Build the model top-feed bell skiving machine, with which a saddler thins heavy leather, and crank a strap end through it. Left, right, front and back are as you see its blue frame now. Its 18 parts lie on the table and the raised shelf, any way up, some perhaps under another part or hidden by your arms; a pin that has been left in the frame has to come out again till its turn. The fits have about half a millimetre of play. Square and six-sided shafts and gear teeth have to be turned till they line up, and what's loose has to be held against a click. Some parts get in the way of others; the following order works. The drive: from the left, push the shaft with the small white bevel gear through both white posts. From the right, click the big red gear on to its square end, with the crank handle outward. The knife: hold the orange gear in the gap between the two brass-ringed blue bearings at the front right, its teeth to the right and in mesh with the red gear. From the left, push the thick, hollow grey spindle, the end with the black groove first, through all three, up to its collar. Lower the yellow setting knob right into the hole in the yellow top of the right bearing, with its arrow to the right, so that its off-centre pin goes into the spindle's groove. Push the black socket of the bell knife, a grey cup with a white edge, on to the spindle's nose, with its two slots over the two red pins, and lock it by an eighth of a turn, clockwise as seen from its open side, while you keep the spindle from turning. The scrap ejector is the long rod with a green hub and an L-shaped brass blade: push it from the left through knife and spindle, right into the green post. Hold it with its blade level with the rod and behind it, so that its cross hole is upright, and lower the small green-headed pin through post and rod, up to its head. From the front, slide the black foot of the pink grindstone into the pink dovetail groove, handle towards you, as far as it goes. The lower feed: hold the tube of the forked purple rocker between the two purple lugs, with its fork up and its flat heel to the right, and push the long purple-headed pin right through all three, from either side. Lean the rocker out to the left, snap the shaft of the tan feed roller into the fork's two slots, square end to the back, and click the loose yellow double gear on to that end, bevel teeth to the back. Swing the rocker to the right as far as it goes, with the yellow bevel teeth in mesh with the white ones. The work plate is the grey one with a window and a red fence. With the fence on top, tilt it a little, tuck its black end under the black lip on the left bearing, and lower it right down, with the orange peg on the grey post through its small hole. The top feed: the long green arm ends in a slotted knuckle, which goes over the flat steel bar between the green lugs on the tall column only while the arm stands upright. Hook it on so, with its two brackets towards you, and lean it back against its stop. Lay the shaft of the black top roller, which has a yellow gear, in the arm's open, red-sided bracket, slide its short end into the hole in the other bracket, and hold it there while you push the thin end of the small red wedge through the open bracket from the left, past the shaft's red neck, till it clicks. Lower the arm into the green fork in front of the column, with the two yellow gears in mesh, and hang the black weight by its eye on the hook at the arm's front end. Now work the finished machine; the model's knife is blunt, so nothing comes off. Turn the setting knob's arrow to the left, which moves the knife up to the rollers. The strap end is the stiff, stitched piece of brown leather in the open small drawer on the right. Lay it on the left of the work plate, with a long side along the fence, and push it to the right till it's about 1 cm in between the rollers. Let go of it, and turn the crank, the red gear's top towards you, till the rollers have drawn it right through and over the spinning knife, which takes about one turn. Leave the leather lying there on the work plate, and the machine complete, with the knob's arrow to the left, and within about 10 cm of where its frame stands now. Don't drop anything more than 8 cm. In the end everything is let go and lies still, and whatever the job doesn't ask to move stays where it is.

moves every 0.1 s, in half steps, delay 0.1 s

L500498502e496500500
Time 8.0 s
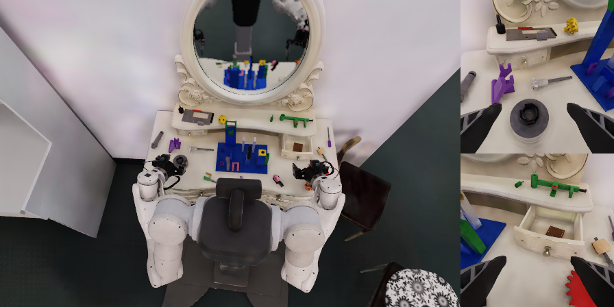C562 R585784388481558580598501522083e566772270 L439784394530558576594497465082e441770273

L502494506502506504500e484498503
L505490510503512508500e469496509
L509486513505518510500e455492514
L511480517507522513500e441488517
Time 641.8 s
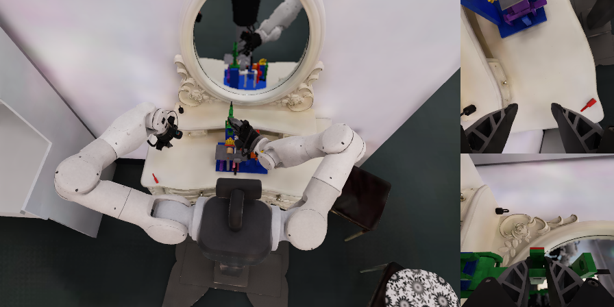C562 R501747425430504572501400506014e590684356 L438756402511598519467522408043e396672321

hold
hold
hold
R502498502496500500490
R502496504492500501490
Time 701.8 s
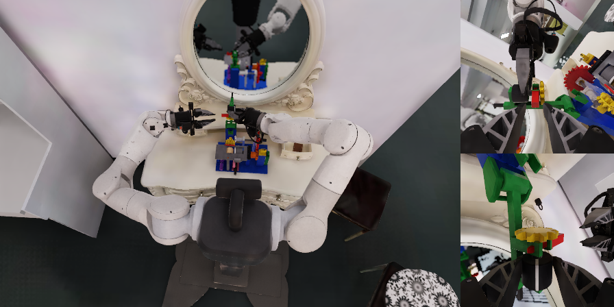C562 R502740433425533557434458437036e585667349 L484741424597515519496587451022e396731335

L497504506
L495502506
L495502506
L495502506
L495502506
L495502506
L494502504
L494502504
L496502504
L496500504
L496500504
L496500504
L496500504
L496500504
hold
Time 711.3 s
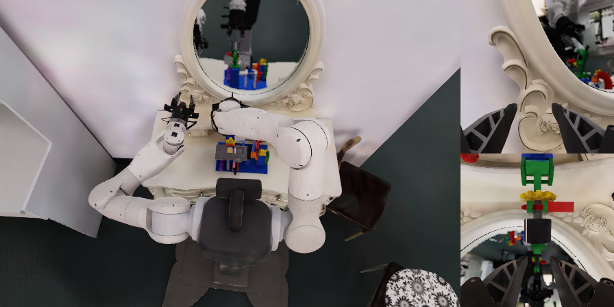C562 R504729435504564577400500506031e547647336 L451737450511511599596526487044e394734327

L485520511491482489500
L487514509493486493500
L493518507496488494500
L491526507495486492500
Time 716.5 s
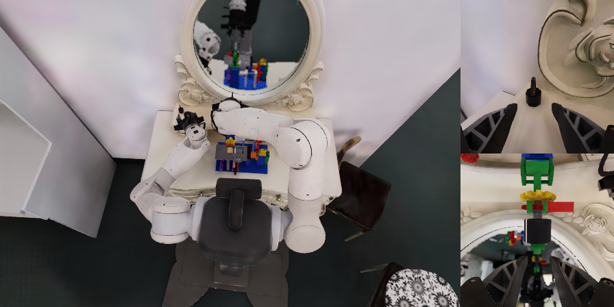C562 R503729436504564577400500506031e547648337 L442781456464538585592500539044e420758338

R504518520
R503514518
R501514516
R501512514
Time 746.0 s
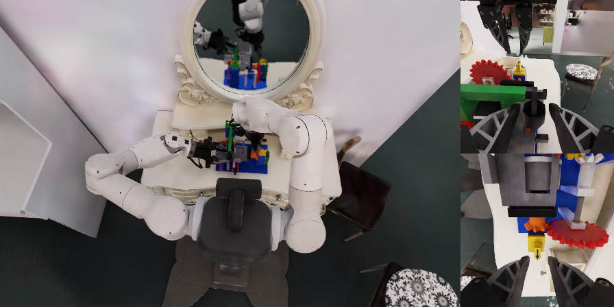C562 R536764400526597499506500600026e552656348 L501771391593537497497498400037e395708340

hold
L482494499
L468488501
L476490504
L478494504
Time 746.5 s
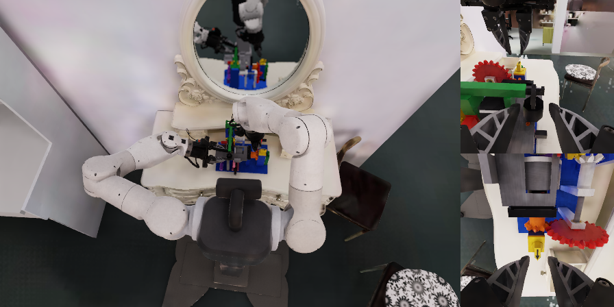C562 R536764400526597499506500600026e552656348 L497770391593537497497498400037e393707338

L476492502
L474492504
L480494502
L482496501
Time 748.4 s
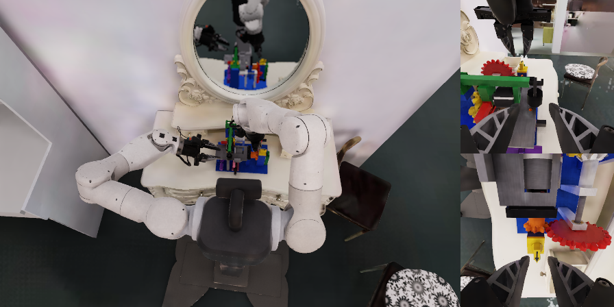C562 R537767400526596499505500600026e552657349 L489767391593537497497498400037e391707332

R508520499
R508518499
R506512500
R504510500
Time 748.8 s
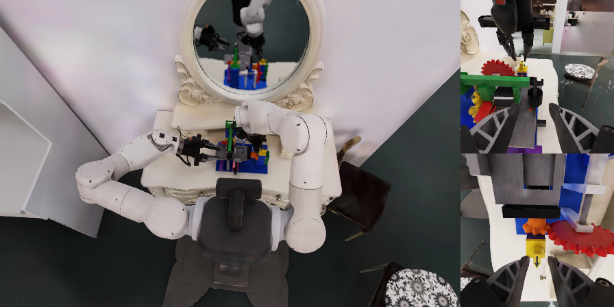C562 R538770400526597499505500600026e553659350 L489767391593537497497498400037e391707332

R504512500
R504514500
R504512500
R504510500
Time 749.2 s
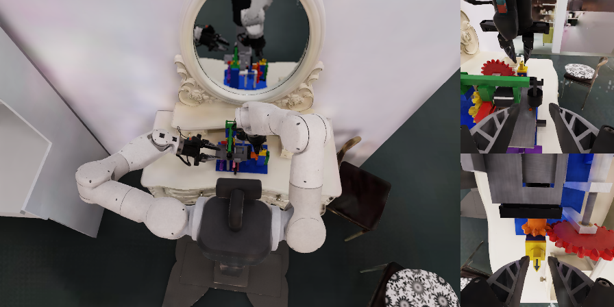C562 R539773400526597499504500600026e553660351 L489767391593537497497498400037e391707332

R504510500
R504510498
R502508498
R502508500
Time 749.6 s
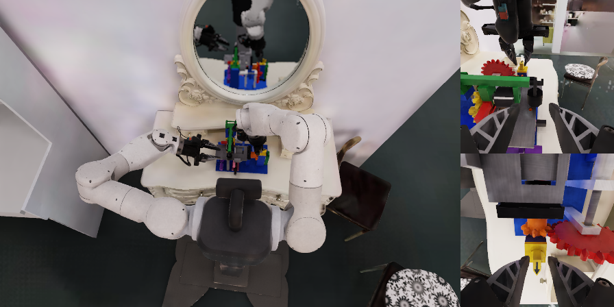C562 R539774400526597499504500600026e554660352 L489767391593537497497498400037e391707332

R502508500
R502510500
R502510500
R504510500
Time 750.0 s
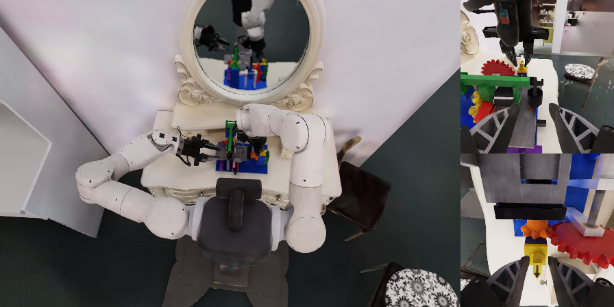C562 R539776400526597499504500600026e554661353 L489767391593537497497498400037e391707332

R504510500
R504508500
R502506500
hold
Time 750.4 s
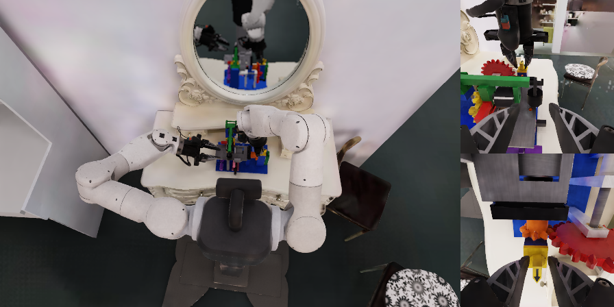C562 R540777400526597499504500600026e554662353 L489767391593537497497498400037e391707332

R500500500500498500494
R500500500502498500494
R500500500502500500489
R500498500500500502489
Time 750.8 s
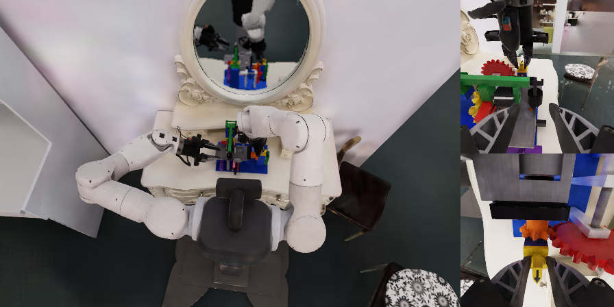C562 R540778400526597499504500600018e554662353 L489767391593537497497498400037e391707332

R498498500500500502491
R500498500500500500493
R500500500500500500495
R500500500500500500495
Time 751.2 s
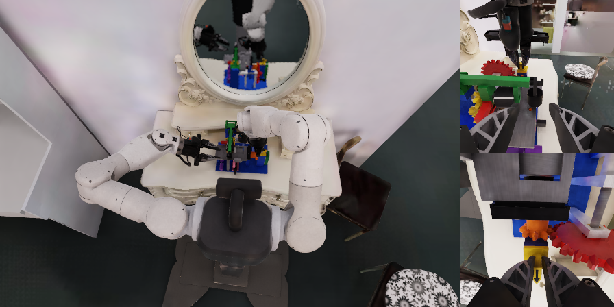C562 R540778400525597500504500600010e554662353 L489767391593537497497498400037e391707332

R500500500500500500495
R500500500500500500504
hold
hold
hold
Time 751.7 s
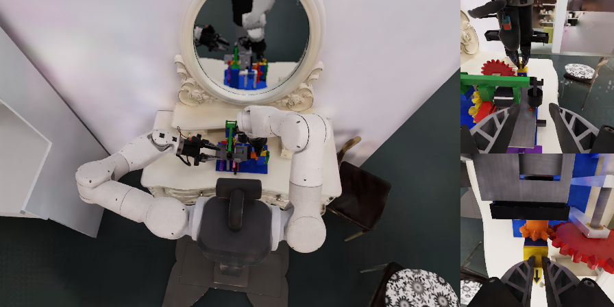C562 R540778400525597500504499600010e554661353 L489767391593537497497498400037e391707332

R500500500500484500500
R500500500500468500500
R500498498500462500500
R500496498500462500500
R500496498500462500500
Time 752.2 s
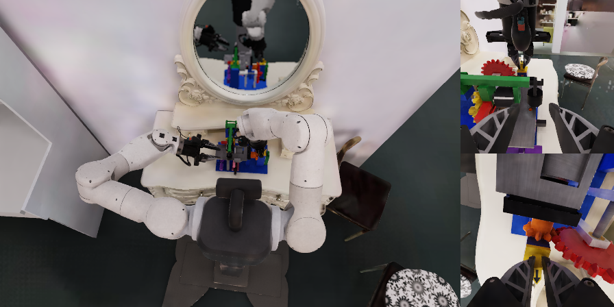C562 R540778400525597506478500598010e554660351 L489767391593537497497498400037e391707332

R502498498500462500500
R502498498498462502500
R502498498498462502500
R502500498500462500500
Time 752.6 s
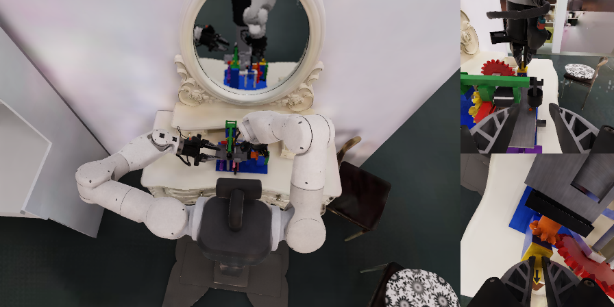C562 R540777400523597512455500589010e555657349 L489767391593537497497498400037e391707332

R502500498500462500500
R502498498500462500500
R502498500500462500500
R502498500500462500500
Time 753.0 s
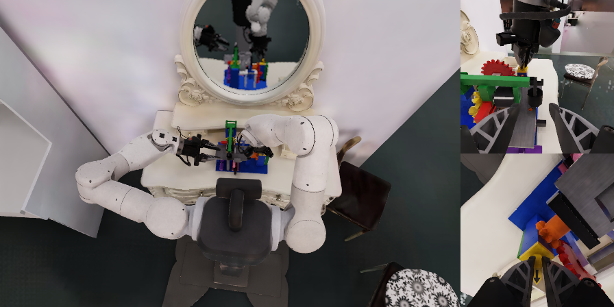C562 R540777400518597519429500570010e556655347 L489767391593537497497498400037e391707332

R502500500500462502500
R502498498500462502500
R502498498500462500500
R502496498500462500500
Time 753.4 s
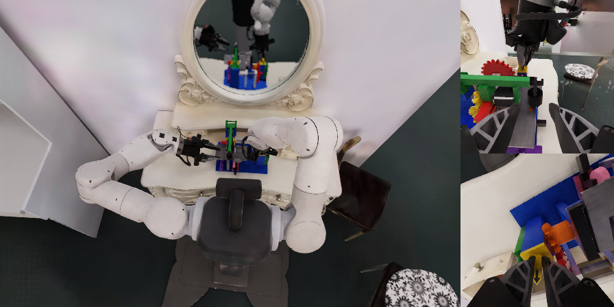C562 R540777400512597523412500547010e558653345 L489767391593537497497498400037e391707332

R502498498500462502500
R502498498500464502500
R502498498500464500500
R502498498498462500500
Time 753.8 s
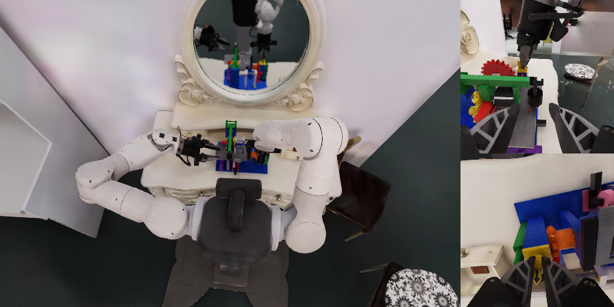C562 R540777400505596526402500520010e560652343 L489767391593537497497498400037e391707332

R502500498498462500500
R502500498500464500500
R502500498500464502500
R504498498498462502500
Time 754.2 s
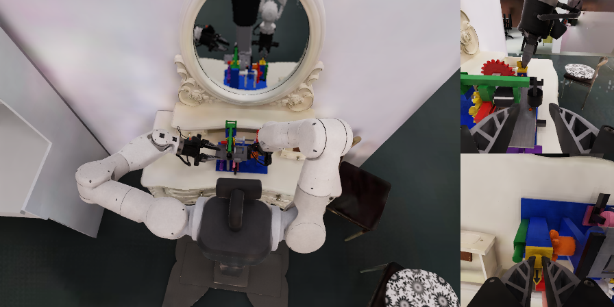C562 R540777400498596526400500492010e563651342 L489767391593537497497498400037e391707332

R504498498498464500500
R502498500500464500500
R502500500500462500500
R502502500498462500500
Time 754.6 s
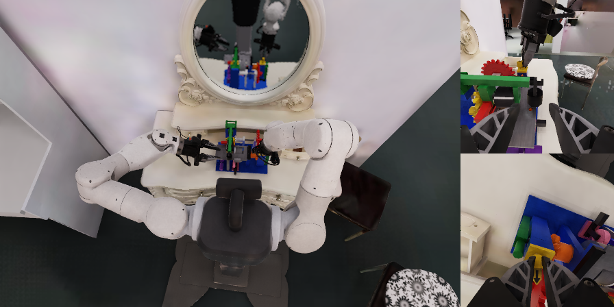C562 R540777400491596525406500467010e566651342 L489767391593537497497498400037e391707332

R502502500498464502500
R502502500500464502500
R504502500500464500500
R504504500500464500500
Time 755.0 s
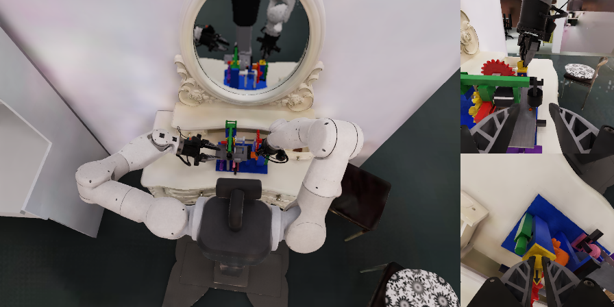C562 R540777401484596521421500439010e570653342 L489767391593537497497498400037e391707332

R504504500498464500500
R506502500498462500500
R506502500500462500500
R508502499500464500500
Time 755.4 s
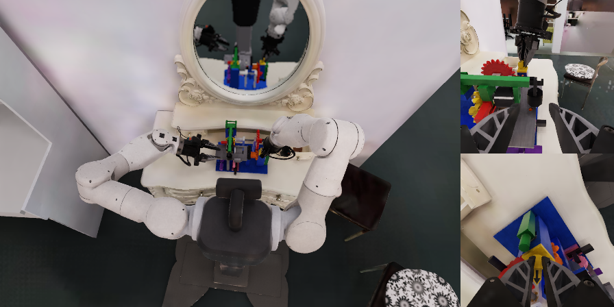C562 R540777401478596515442500419010e571654343 L489767391593537497497498400037e391707332

R510504499498464500500
R510506499498464500500
R512506499500464500500
R512506499500464498500
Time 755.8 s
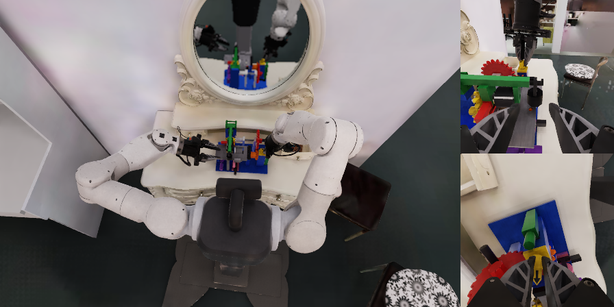C562 R540777401474596510463500407010e571655345 L489767391593537497497498400037e391707332

R514506499498464496500
R514506501498464496500
R514506501500464496500
R514506499500480496500
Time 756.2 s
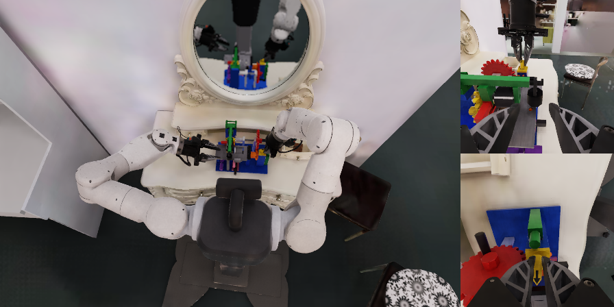C562 R540777401472596502494500400010e570657347 L489767391593537497497498400037e391707332

R514506499
R514506499
R514506499
R514506499
R514506499
R514506499
R514506499
R514506499500502496514
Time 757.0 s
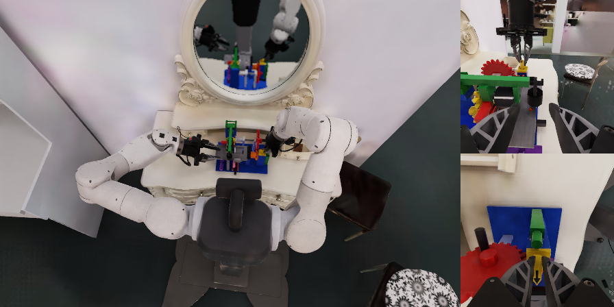C562 R540777401472596501497500400010e570658348 L489767391593537497497498400037e391707332

R514506499500502496513
R508502499500500498509
hold
hold
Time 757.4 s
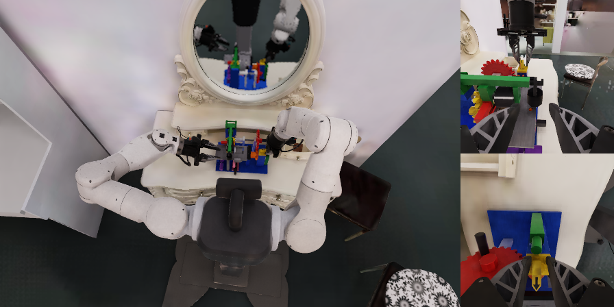C562 R542778401474596501496500400022e570658348 L489767391593537497497498400037e391707332

hold
R506484500
R510466499
R516442503
R520428502
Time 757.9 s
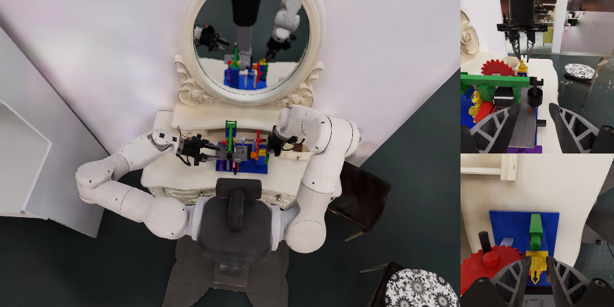C562 R544773400474597500497499400022e570656346 L489767391593537497497498400037e391707332

R512452505
R504482506
hold
hold
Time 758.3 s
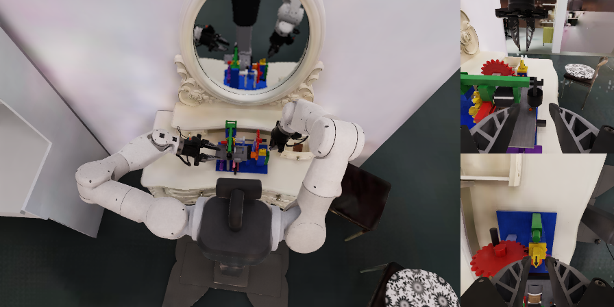C562 R546766401474597501496500400022e570652342 L489767391593537497497498400037e391707332

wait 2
R496508500500502500500
R492518499500504500500
R492524497498504498500
R492522497498504498500
R494514500
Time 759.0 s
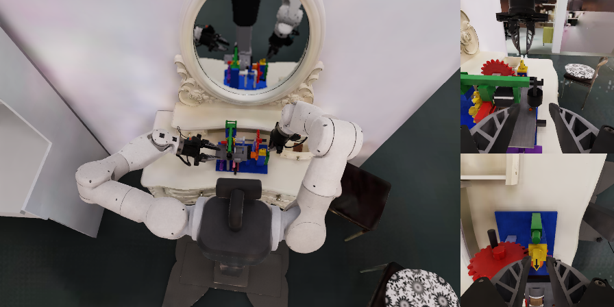C562 R544769401474597501493500400022e569653343 L489767391593537497497498400037e391707332

R494514499
R494516499
R494516499500502498500
R494514499
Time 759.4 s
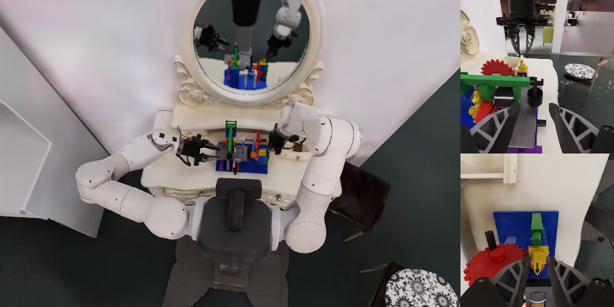C562 R544772401474597502492500400022e569654344 L489767391593537497497498400037e391707332

R494514499
R494512499
R494512499
R494510499
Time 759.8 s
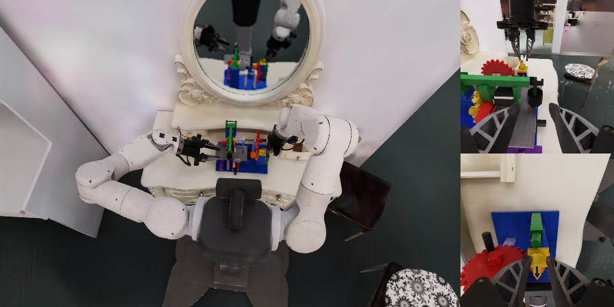C562 R543774401475597502492500400022e568655345 L489767391593537497497498400037e391707332

R496510498500502498500
R496512498
R496510498
R496510498
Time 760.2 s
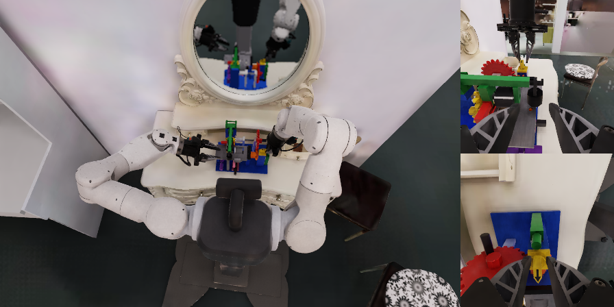C562 R542775401475597502490500400022e567656346 L489767391593537497497498400037e391707332

R496510500
R496512500
R496512500
R496510498
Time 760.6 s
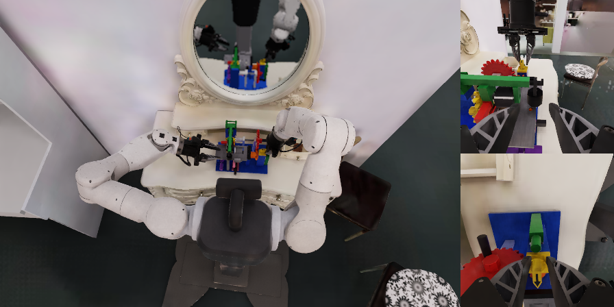C562 R542777401475597502490500400022e567656347 L489767391593537497497498400037e391707332

R496504500
R496502500
R496502500500498500494
R496502498500498500494
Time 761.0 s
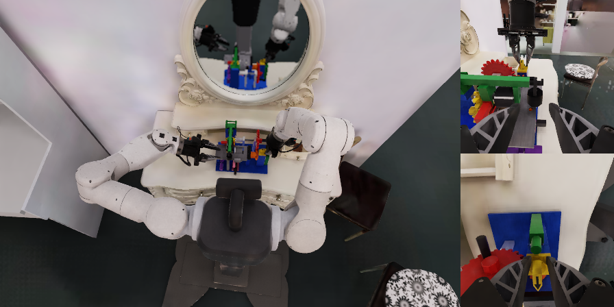C562 R542778401475597502490500400020e567657348 L489767391593537497497498400037e391707332

R498502498500500500490
R498502498500500500491
R498502500500500500493
R498500498500498500495
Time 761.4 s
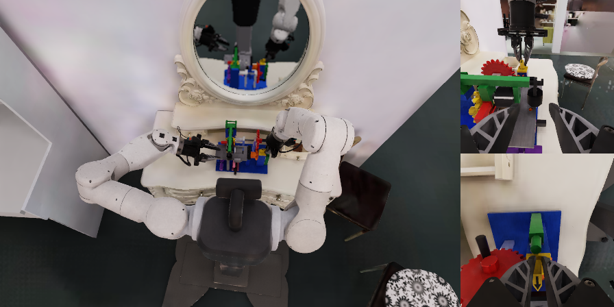C562 R542778401475597502490500400010e567657348 L489767391593537497497498400037e391707332

R498500498500498500495
R498502500500500500495
R498502500500500500504
hold
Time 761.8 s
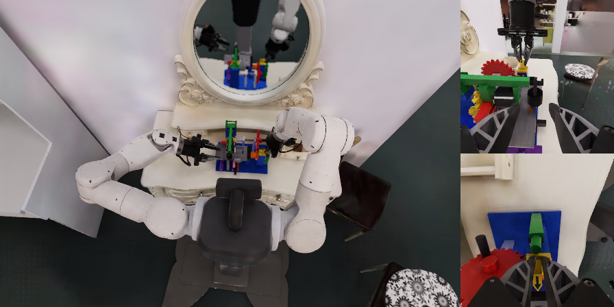C562 R542778401475597502490500400010e567657348 L489767391593537497497498400037e391707332

hold
hold
R500502498500506498500
R502502498500512498500
R504502498500516498500
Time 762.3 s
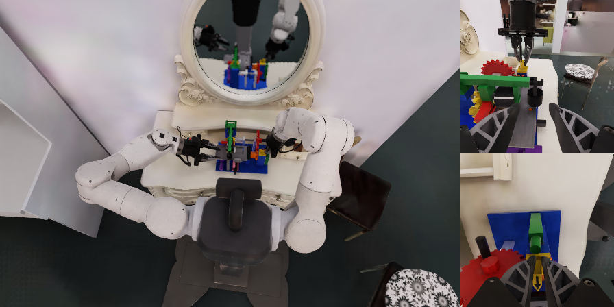C562 R542778401475597503486500401010e567656347 L489767391593537497497498400037e391707332

R506504498500516498500
R508504497500516498500
R510504497500516498500
R512504497500522498500
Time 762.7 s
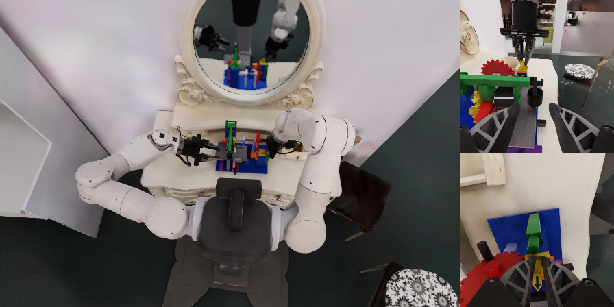C562 R542778400476597506475500403010e567655346 L489767391593537497497498400037e391707332

R512504495500528498500
R512504495500534496500
R512504495500538496500
R512504495500538496500
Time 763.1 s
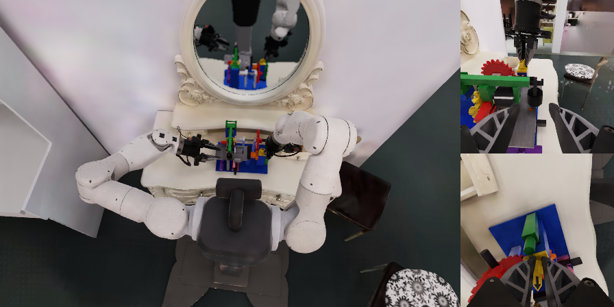C562 R542778400477597512453500412010e567654344 L489767391593537497497498400037e391707332

R512504495500538496500
R512504495500538496500
R511504493500538494500
R511504493500538494500
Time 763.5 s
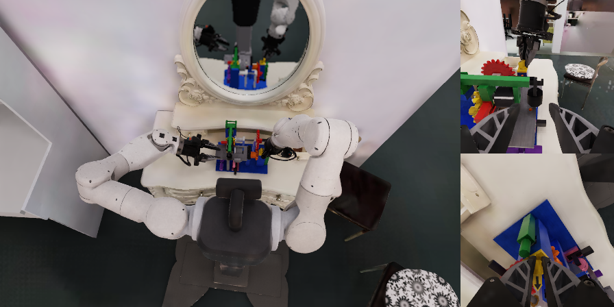C562 R542778400481597518430499428010e566652343 L489767391593537497497498400037e391707332

R511504493498538494500
R511504493498538496500
R509504493500538496500
R509504493500538494500
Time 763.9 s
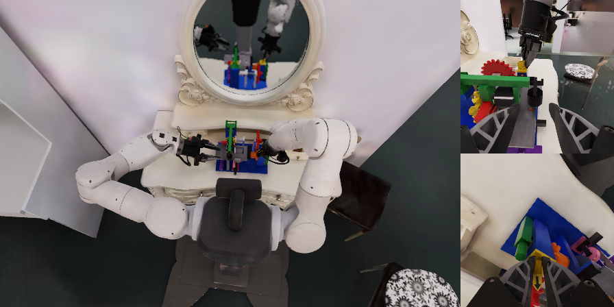C562 R541778399486597522413499451010e564651342 L489767391593537497497498400037e391707332

R509504493498538494500
R509504493498538496500
R509504493500536496500
R509504493500536494500
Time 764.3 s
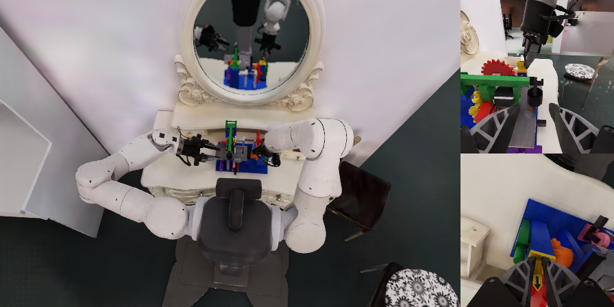C562 R541778399493597525403498477010e562650341 L489767391593537497497498400037e391707332

R509504493498538494500
R509504493498538496500
R509504493498538496500
R507506493498538494500
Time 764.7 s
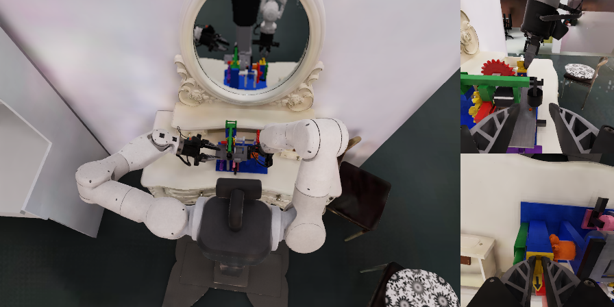C562 R540778399500597526400498506010e558650341 L489767391593537497497498400037e391707332

R507506493498538494500
R507506493498536496500
R507504493498536496500
R507504493498538496500
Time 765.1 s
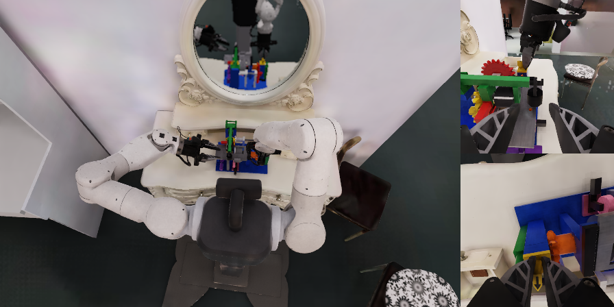C562 R540778399507597524406498533010e556651342 L489767391593537497497498400037e391707332

R507504493498538496500
R507506493498538496500
R507506493498538494500
R507506493498538494500
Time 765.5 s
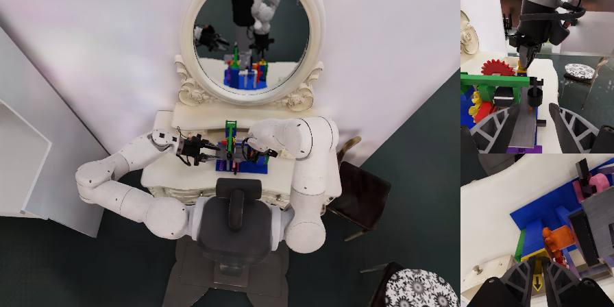C562 R539778399513597521418499558010e554652344 L489767391593537497497498400037e391707332

R508504495498538496500
R508504495498538496500
R508504495498538496500
R506504496498540496500
